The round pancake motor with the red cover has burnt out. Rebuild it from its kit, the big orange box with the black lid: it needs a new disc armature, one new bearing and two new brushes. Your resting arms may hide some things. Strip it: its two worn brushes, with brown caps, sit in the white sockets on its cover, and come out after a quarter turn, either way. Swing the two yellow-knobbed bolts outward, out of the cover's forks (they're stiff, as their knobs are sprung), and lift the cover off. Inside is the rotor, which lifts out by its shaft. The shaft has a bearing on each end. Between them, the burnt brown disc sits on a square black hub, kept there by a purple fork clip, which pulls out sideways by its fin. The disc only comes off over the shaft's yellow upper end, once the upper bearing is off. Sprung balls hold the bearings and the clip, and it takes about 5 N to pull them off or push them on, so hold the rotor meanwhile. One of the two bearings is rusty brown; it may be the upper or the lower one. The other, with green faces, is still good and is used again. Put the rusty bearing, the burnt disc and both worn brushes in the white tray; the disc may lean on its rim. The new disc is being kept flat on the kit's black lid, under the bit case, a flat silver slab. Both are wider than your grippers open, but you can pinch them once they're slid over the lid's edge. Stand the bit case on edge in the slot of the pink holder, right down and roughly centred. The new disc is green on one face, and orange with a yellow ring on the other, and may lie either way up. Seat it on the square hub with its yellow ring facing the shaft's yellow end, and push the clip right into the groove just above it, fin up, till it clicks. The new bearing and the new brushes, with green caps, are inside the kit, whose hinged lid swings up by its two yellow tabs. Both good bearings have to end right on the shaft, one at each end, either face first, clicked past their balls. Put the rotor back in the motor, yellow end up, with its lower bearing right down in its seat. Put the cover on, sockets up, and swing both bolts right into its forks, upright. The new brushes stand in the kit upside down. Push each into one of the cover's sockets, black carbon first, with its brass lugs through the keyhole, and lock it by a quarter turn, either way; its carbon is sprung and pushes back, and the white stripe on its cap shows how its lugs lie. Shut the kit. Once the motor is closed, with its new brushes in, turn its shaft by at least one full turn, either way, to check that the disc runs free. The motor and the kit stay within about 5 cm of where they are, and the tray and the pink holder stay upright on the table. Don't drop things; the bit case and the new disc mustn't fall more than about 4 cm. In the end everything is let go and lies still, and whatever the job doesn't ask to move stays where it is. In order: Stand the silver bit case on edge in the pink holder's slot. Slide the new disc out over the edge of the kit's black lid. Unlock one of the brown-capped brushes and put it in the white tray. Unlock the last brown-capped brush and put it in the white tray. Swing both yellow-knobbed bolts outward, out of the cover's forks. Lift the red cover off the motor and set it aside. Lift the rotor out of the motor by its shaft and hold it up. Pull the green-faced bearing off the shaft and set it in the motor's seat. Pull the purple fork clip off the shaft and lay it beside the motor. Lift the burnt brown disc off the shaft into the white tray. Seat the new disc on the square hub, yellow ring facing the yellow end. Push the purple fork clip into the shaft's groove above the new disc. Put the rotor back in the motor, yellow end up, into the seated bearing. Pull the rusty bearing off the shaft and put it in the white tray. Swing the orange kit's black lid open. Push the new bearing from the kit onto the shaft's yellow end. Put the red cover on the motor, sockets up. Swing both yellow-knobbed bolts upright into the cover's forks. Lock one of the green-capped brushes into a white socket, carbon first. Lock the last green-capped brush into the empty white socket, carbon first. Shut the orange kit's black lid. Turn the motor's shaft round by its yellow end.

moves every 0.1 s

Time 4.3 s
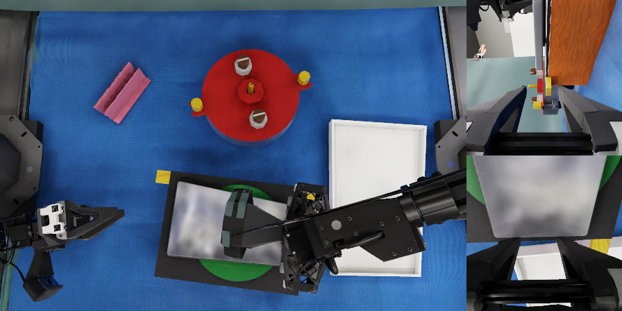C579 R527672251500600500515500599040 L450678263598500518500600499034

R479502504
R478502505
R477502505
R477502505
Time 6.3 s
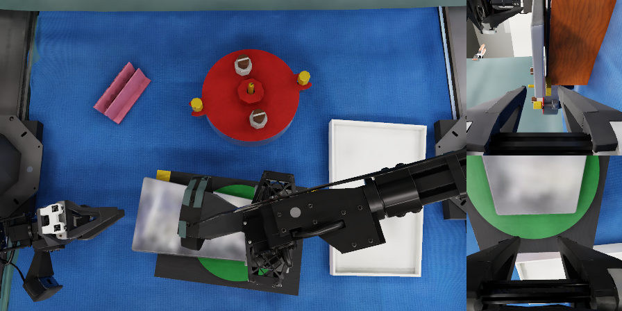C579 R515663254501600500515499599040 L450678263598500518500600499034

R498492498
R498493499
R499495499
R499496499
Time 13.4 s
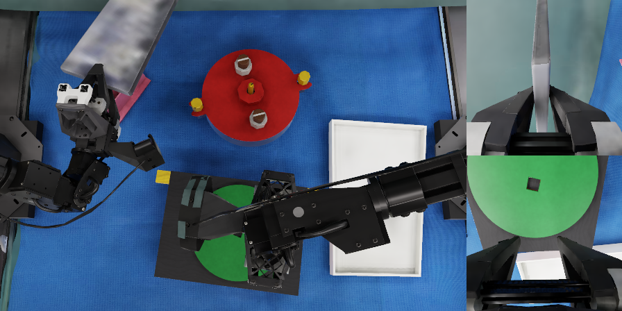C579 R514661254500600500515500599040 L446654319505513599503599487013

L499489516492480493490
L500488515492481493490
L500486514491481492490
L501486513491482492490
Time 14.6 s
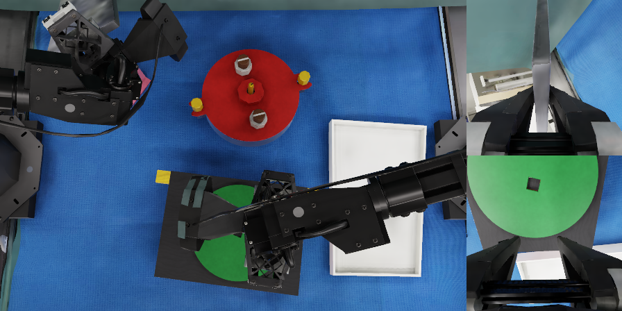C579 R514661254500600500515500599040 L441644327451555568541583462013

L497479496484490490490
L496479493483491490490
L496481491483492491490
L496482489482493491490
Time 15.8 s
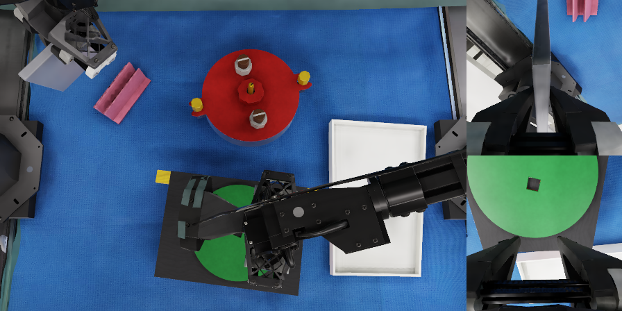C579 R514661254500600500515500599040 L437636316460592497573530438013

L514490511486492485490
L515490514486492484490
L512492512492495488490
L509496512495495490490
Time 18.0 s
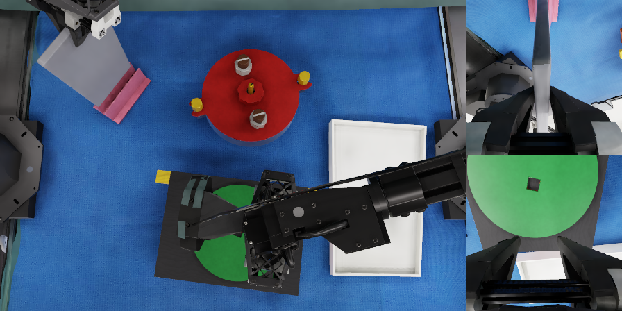C579 R514661254500600500515500599040 L442637321482595474584501445013

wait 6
L500501501
L500503503
L499506502
L499509501
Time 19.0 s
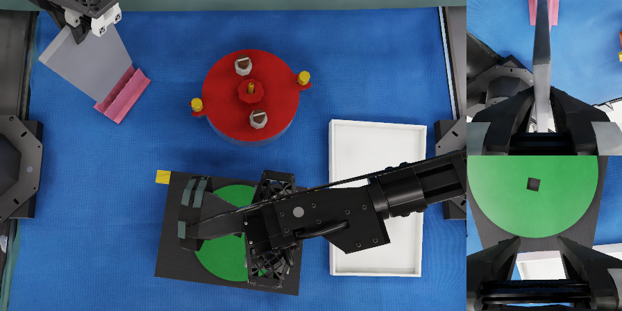C579 R514661254500600500515500599040 L443638323483595475583500445013

L499509499
L497511498
L496513498
L497513497
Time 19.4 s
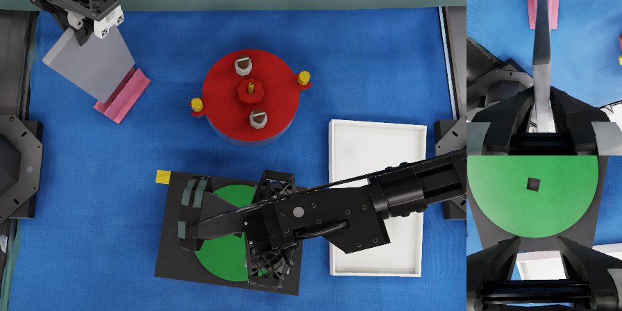C579 R514661254500600500515500599040 L443640323484596476583500445013

L497513498
L497514497
L497513497
L497513497499500502490
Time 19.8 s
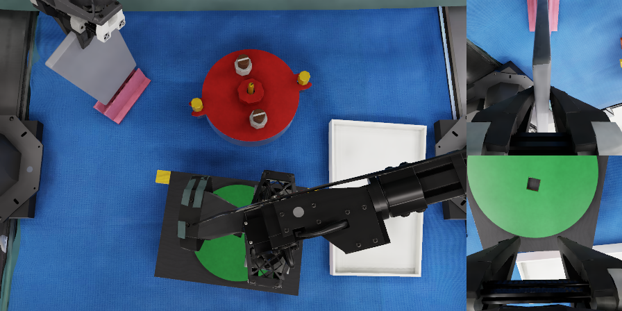C579 R514661254500600500515500599040 L443642323484596476584500445013

L497514497
L497513497
L497514496
L496515496
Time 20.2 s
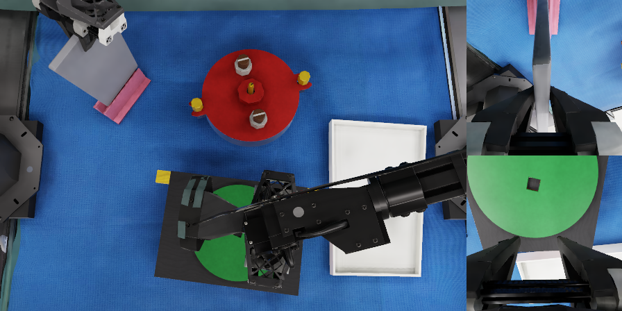C579 R514661254500600500515500599040 L443645323485596476584500445013

L497514497
L497513497
L497514497
L497514496
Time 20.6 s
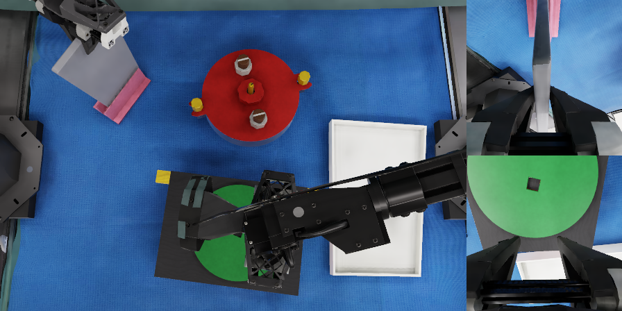C579 R514661254500600500515500599040 L443647323485596476584500445013

L497514496
L497515496
L496515496
L496512496
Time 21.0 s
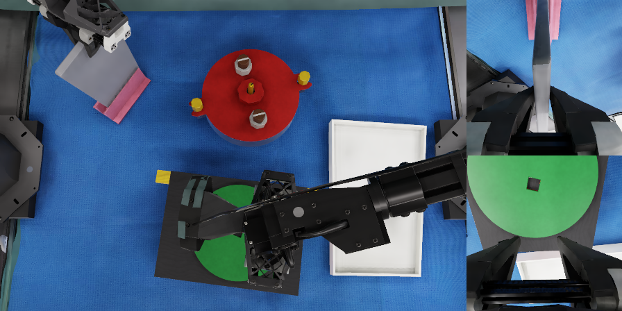C579 R514661254500600500515500599040 L443650323485596476584500446013

L497508496
L497507496
L497507496
L497506497
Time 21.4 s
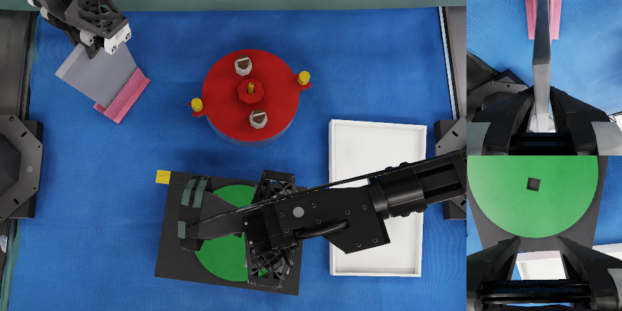C579 R514661254500600500515500599040 L443650323484596476584500446013

L498504498
L500500500500500500490
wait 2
L500499500
hold
L500498501
L500496501
L501497500
L501497500
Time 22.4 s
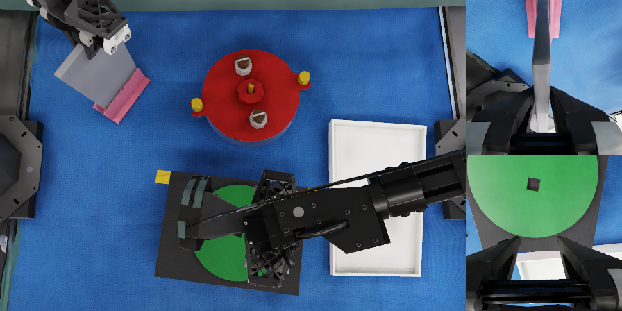C579 R514661254500600500515500599040 L442650322484596475584500445013

L502497501
L501497501
L501497501500500500523
L502497502500500500523
L502498502501500499518
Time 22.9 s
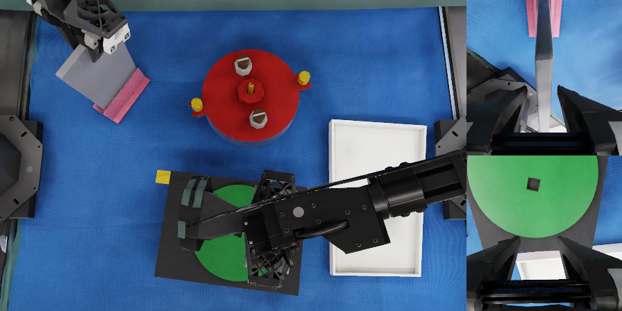C579 R514661254500600500515500599040 L442650322483595475584500445034

L502499501
L501499501
hold
hold
R499497523500505499500
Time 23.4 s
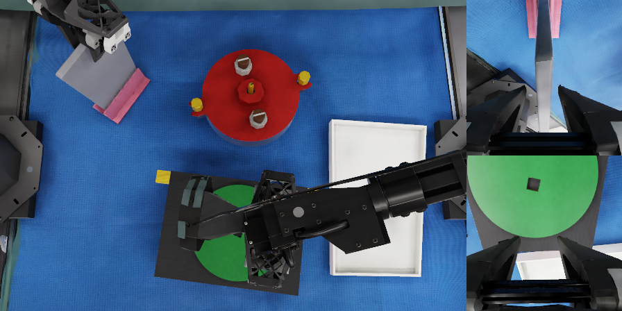C579 R514661254500600500515500599040 L442650323484596475584500445035

R498494545500510498500
R496490564501514498500
R495489571500516499500
R496488569500515500495 L501483500
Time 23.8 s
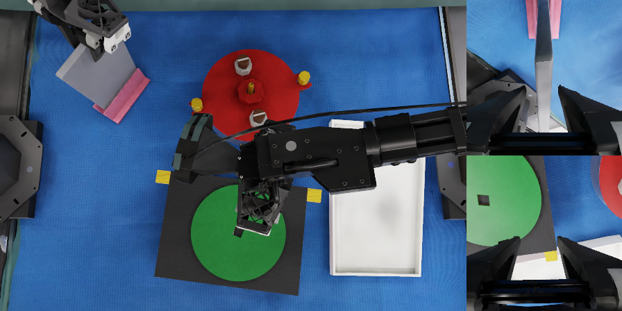C579 R513658274502600500530499595039 L443649323484596476584500445035

R497487566500515500495 L502466500501500498500
R497489565500515500500 L502462490503504497500
R497491565500514500500 L504467478503507495500
R500504552500511500500 L508481457505515493507
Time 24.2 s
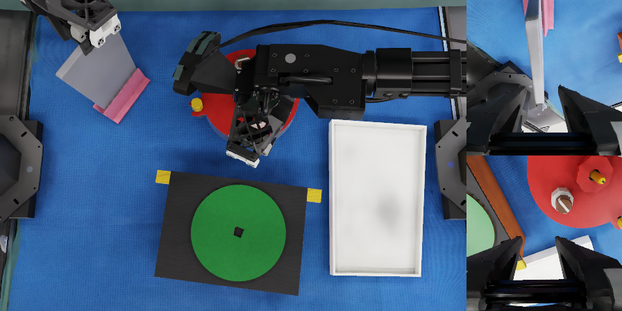C579 R513654295501600500546499589036 L444638319487597480580498440036

R501517536500508499500 L510492442506521492507
R500521518500504499500 L515504434506526492509
R500521507 L519511434506527492505
R500516503 L524520438505526494507
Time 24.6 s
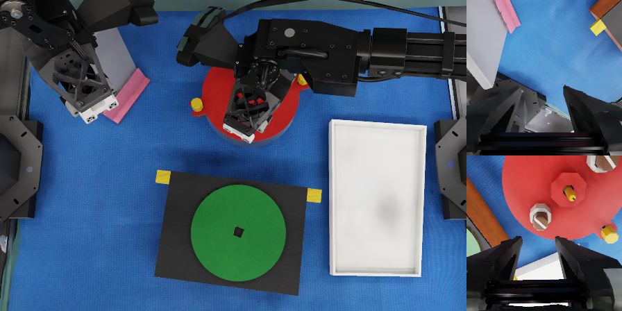C579 R512657302499600501550500586036 L450637296495599491557495418047

R501512502 L527525440505526496505
R502510502 L532530445504526498507
R503509502 L536532447503526499505
R503509502 L538536452503525500500
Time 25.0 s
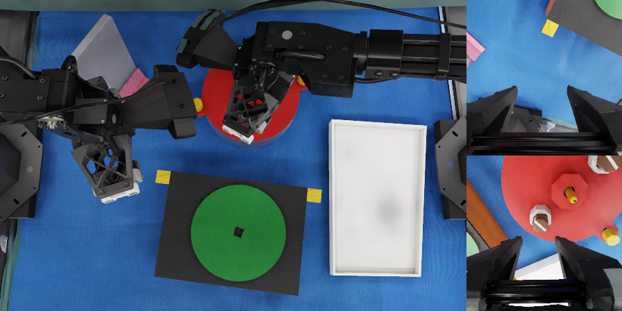C579 R512659302500600500550500586036 L461646277498600497528498404054

R502507502 L541537454503526499500
R501504502 L541539456502526499500
R501502501 L540540457502525499500
L530541466501519499500
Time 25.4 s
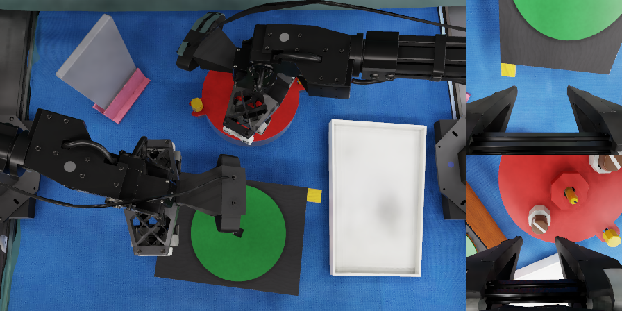C579 R512660302501600500550499586036 L474659261498600500498500400054

L521543474501514500500
L510540487501507500500
L504539494500503500500
L499530499
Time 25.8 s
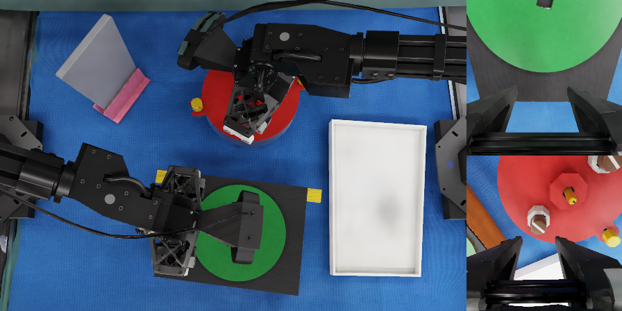C579 R512660302501600500550499586036 L479671257500600500489500401054

L497522500
L496514500
L495510500
L494508500
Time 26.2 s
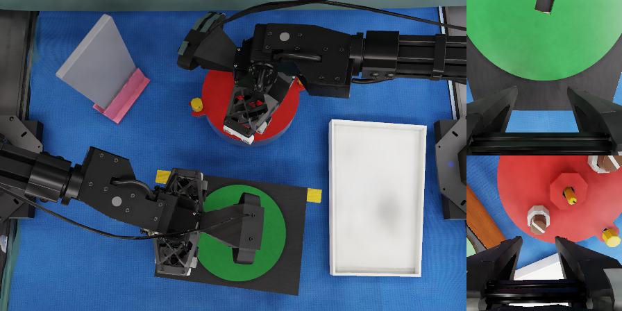C579 R512660302501600500550499586036 L480674256501600500489500401054

L495507500
L494506500
L496505500
L498503500
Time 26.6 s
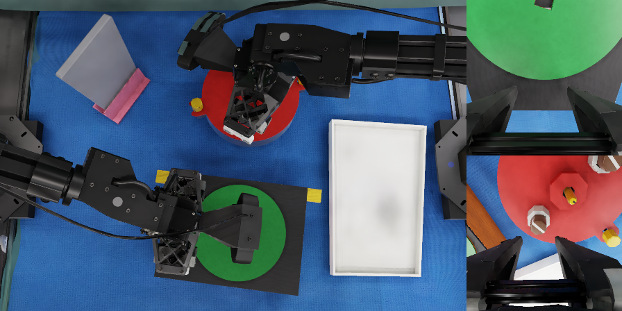C579 R512660302501600500550499586036 L479675257499600500489500401054

L499502500
hold
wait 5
L499502499500501499500
L498507498
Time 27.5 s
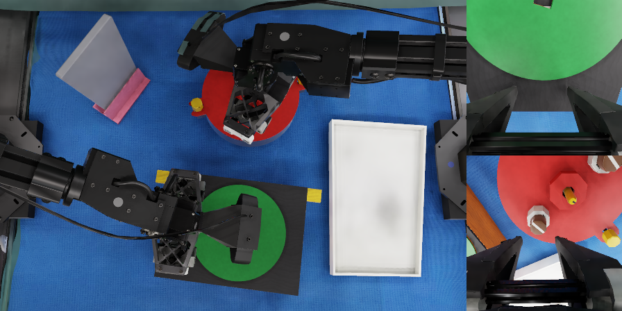C579 R512660302501600500550499586036 L478676256499600500488500401054

L498506498
L499503500
L507500499
L513500499500500499500
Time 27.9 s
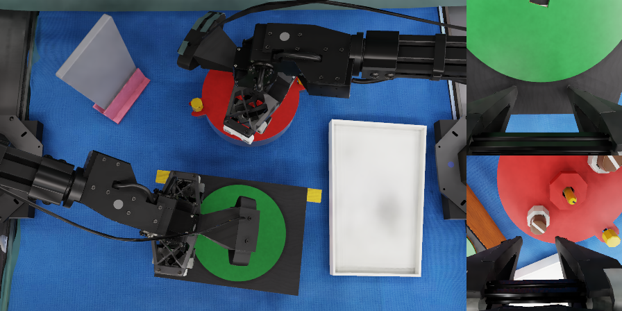C579 R512660302501600500550499586036 L478677256499600500488500401054

L517500498
L519498498
L520496499
L519497500
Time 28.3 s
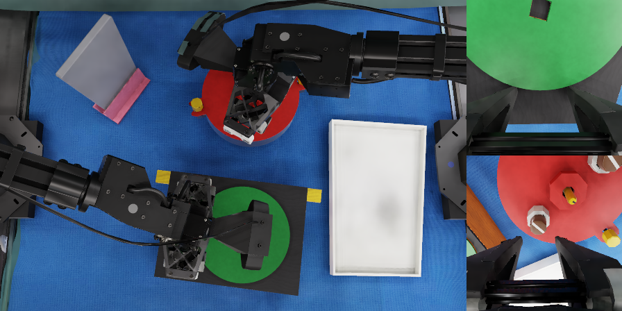C579 R512660302501600500550499586036 L483677255499600500487500401054

L519497499
L520496500
L520497500
L520497500
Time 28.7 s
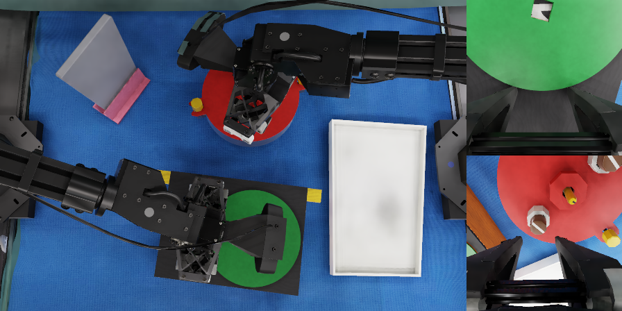C579 R512660302501600500550499586036 L487677254499600500487500401054

L520497501
L520496501
L515495503
L514494503
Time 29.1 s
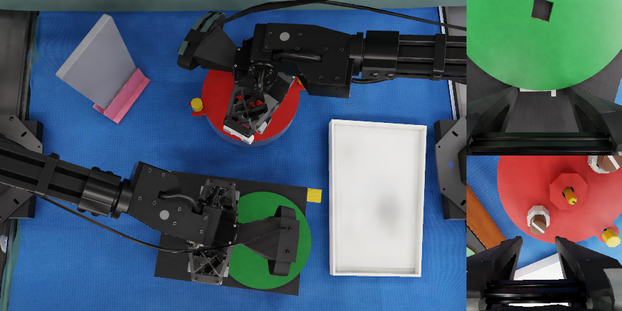C579 R512660302501600500550499586036 L491677253498600500487500401054

L514494502
L516495503
L512497502
L513497503
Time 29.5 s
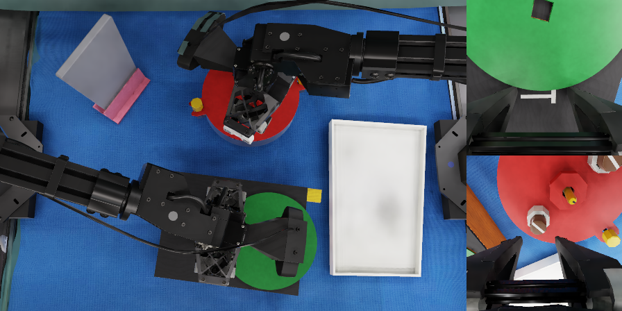C579 R512660302501600500550499586036 L494677253499600500487500401054

L513498503
L515496503500499499500
L511497503
L509494504
